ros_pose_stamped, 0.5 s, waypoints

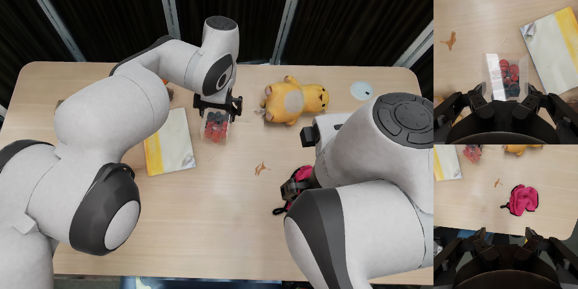R 334 -243 310, 0 0 -100, 16 -99 0, 85. L 622 -34 62, -21 3 -98, 15 99 0, 80. Camera 189 -66 904, 38 3 -93, 5 -100 -1
right_pose: {position: {x: 0.3336, y: -0.2429, z: 0.3103}, orientation: {x: 0.997, y: 0.078, z: -0.001, w: 0.001}}
right_gripper: {position: 0.0850}
left_pose: {position: {x: 0.6216, y: -0.0344, z: 0.0621}, orientation: {x: -0.073, y: -0.992, z: -0.007, w: 0.105}}
left_gripper: {position: 0.0801}

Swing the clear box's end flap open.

right_pose: {position: {x: 0.3334, y: -0.2428, z: 0.3102}, orientation: {x: 0.997, y: 0.078, z: 0.000, w: 0.001}}
left_pose: {position: {x: 0.5566, y: -0.0470, z: 0.0872}, orientation: {x: 0.054, y: -0.993, z: 0.004, w: 0.105}}
left_gripper: {position: 0.0401}
